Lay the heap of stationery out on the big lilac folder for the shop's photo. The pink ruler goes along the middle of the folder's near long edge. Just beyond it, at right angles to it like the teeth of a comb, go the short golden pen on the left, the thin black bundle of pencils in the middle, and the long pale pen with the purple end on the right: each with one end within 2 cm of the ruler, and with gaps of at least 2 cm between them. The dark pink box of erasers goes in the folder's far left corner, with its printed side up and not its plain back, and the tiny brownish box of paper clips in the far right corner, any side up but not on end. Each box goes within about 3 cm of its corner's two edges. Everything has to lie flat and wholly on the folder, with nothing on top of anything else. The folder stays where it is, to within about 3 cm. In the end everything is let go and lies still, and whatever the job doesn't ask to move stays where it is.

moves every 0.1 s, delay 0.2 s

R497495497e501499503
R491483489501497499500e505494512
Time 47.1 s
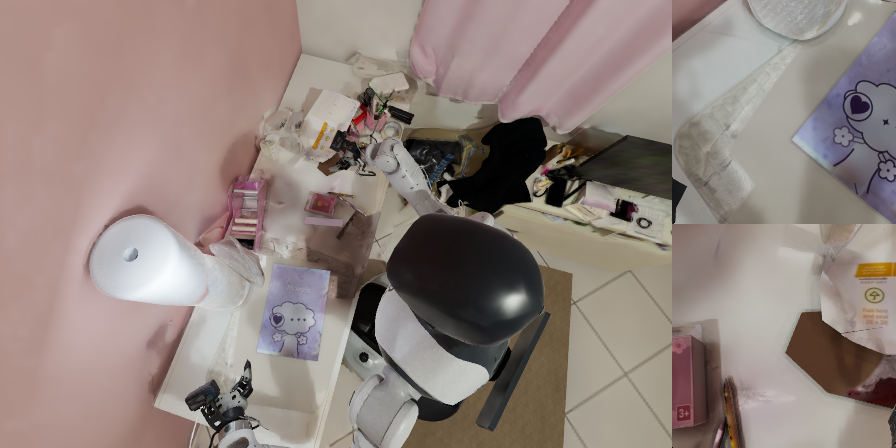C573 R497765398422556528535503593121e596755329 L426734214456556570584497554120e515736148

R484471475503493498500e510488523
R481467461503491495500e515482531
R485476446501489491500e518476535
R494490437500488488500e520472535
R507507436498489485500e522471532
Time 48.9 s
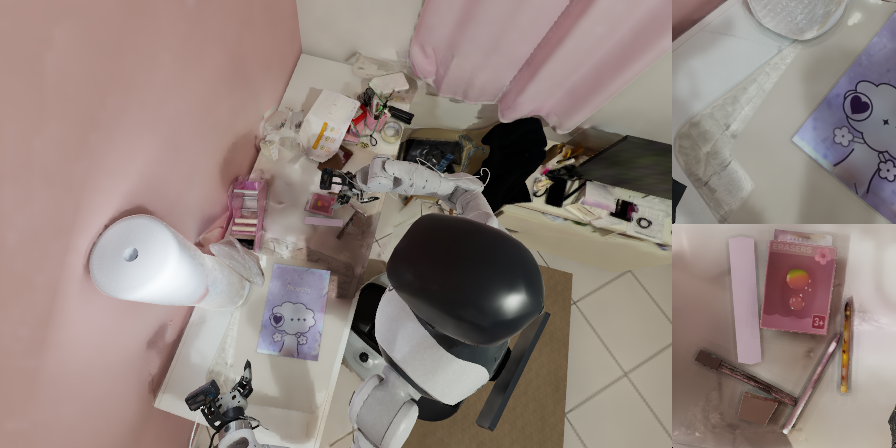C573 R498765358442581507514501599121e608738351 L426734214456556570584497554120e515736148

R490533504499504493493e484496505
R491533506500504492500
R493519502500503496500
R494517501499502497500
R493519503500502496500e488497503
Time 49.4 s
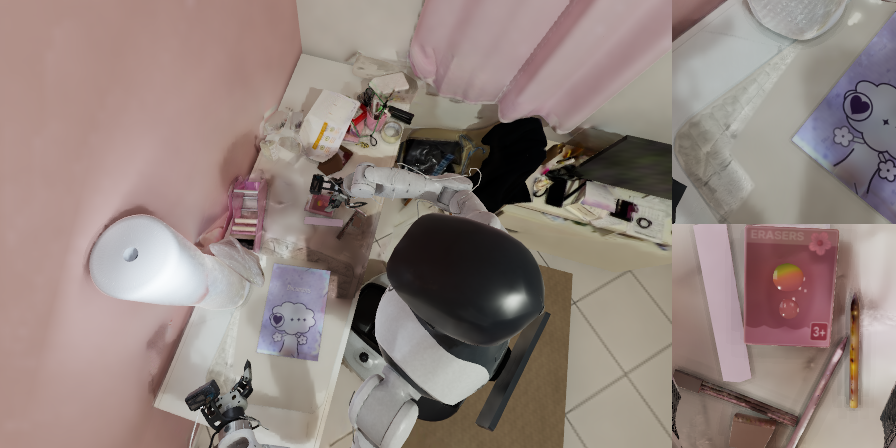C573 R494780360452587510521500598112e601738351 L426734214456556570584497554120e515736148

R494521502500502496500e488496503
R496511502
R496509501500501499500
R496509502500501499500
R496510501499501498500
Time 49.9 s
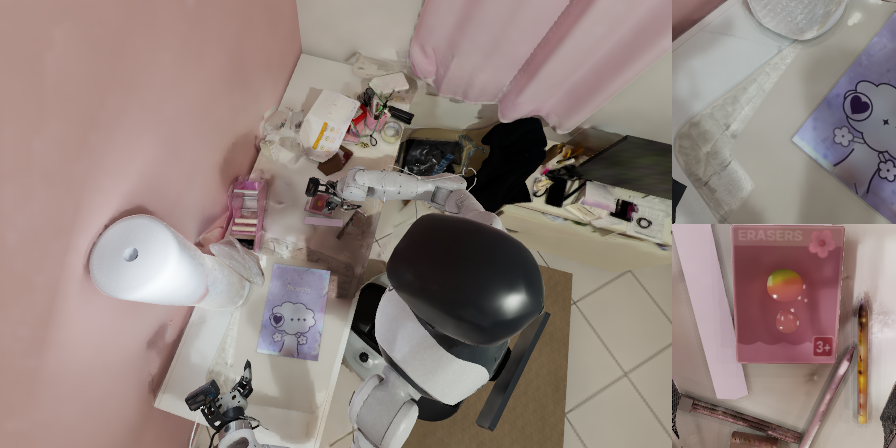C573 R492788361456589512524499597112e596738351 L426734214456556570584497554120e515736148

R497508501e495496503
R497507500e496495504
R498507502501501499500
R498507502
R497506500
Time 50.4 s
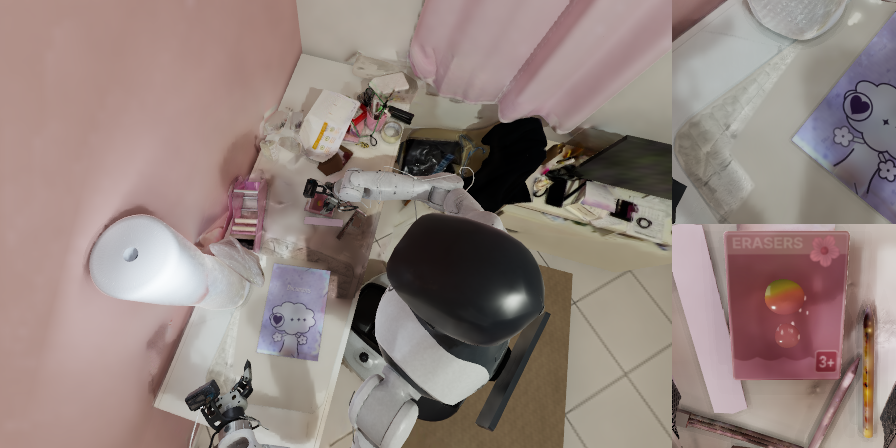C573 R490792362458590512526499597112e594738351 L426734214456556570584497554120e515736148

R498504500
R499502499
hold
hold
R496512500498500496500
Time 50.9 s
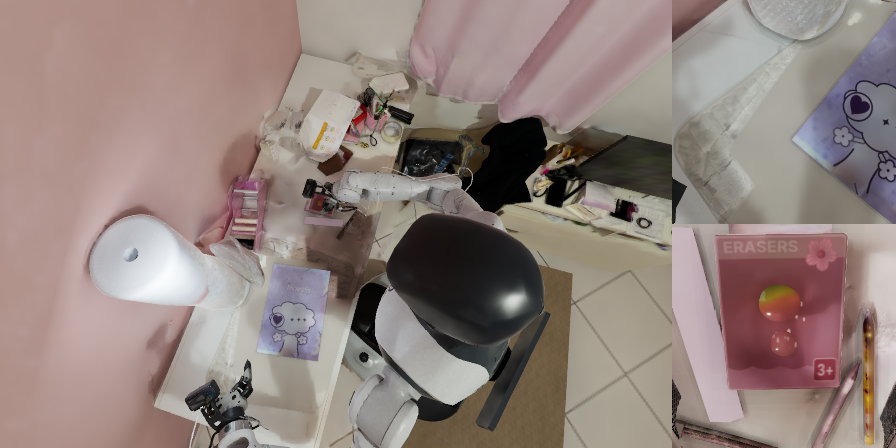C573 R490794362459590513526498596112e592738350 L426734214456556570584497554120e515736148

R494525500496500493500
R495527501496500493500
R497524501496500495500
R499518500498501498500
R500515500
R500511499
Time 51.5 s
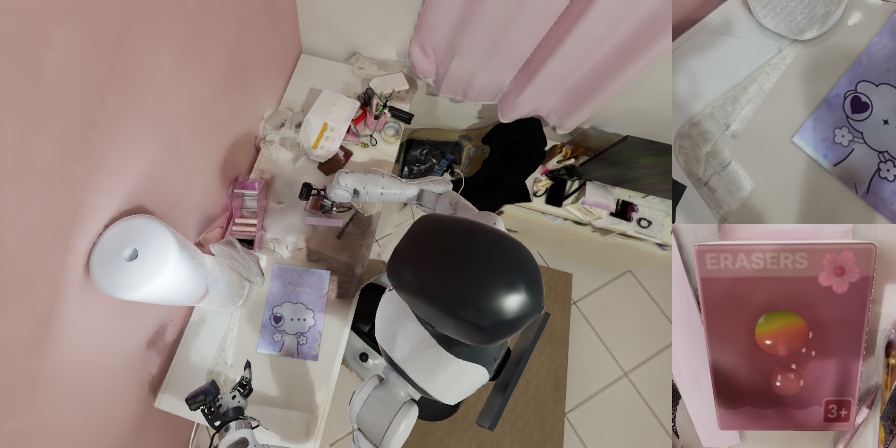C573 R488805362467594508526501596112e586739349 L426734214456556570584497554120e515736148

R501508499e498498502
R500503499500499499460e499497503
R501500502500500499460
R500499502500500500469
R500500500500500500480
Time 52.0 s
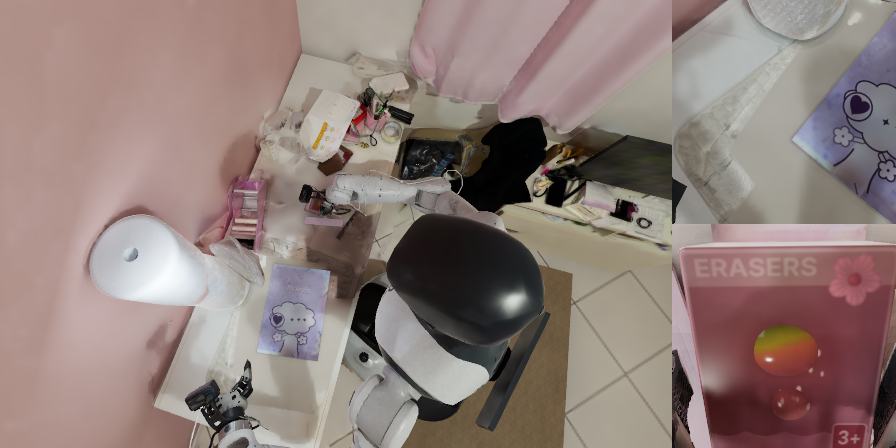C573 R488808362468594508526501597090e585739348 L426734214456556570584497554120e515736148

R500500500500500500481
R500500500500500500481
hold
R500495500
R500489500
R499471501
R498456502
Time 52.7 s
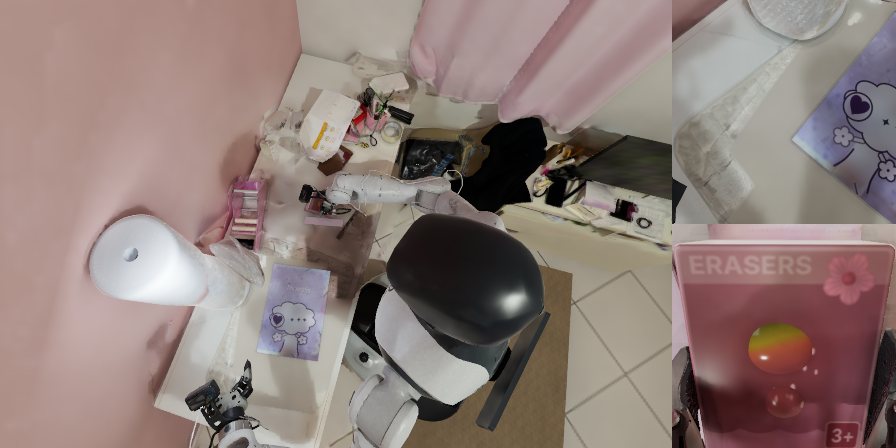C573 R488807362468595507526501597088e585738349 L426734214456556570584497554120e515736148

R496467503
R497487502
hold
hold
hold
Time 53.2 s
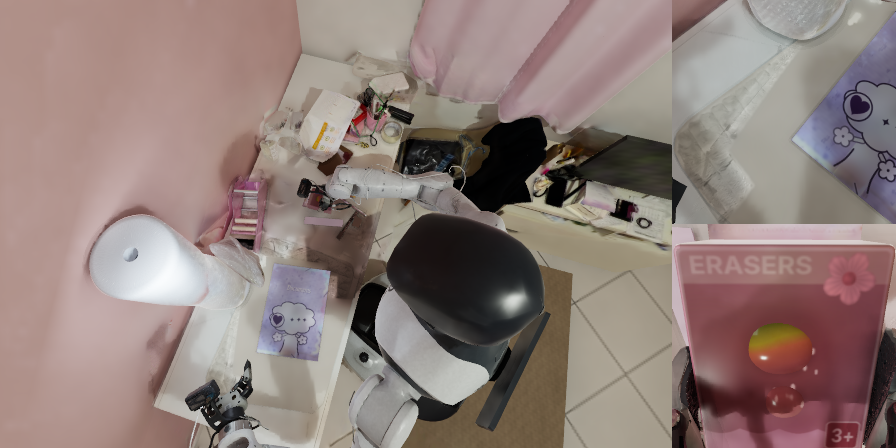C573 R488796362468594508526501597088e585736351 L426734214456556570584497554120e515735147

R498499485500496500490
R495498471500491500490
R492498462500487500490 Le504485486
R492498462500485500490 Le505481482
R492498463500484500490e494494503 L501503498
R492498464500483500490e492492505
R492496466501481501490 Le503486488
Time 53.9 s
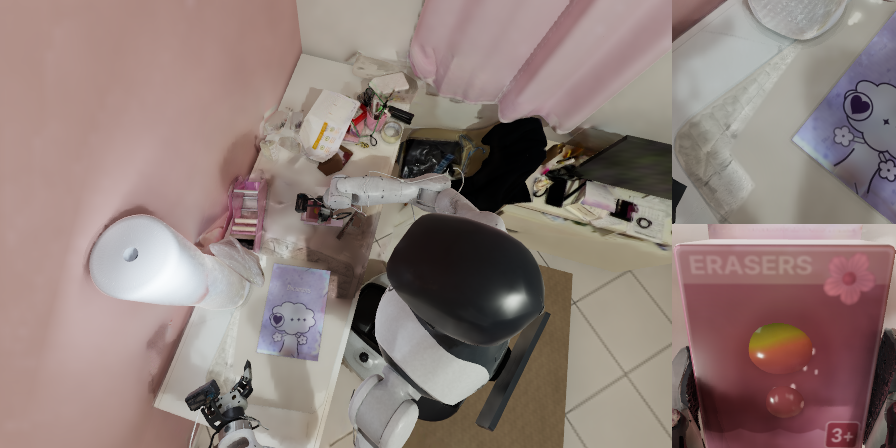C573 R485795345467594500505502600088e583736350 L426734214457557570584498554120e516731144

R492497465500480501490 Le504483486
R492497464500480500490
R492497466500481500490
R492498467500481500490e485491501
R493499468500480500490e484489502 Le502489492
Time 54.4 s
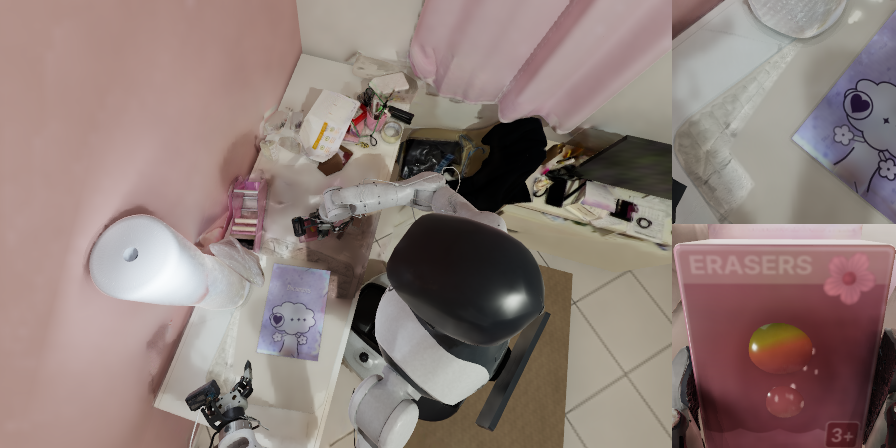C573 R483794328469594488470502595088e578734350 L426734214457557570584497554120e517729142

R493498469501480500490 Le502489492
R493498468501481501490
R493499467500480501490
R493499467500480500490
R492499467500481500490e476489494
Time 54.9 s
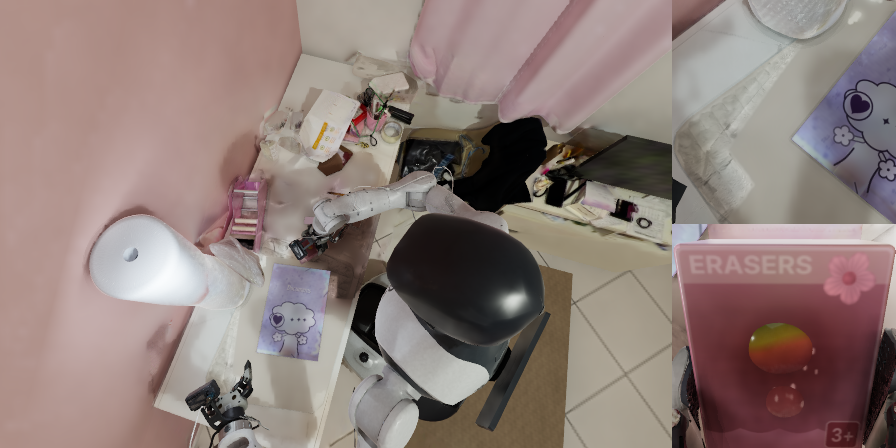C573 R480793312475594478438501578088e569731348 L426734214457557570584497554120e517726140

R492500465500480500490e475488492
R492500467501481500490
R492500465501482500490
R492501464500483500490
R492503464500484500490
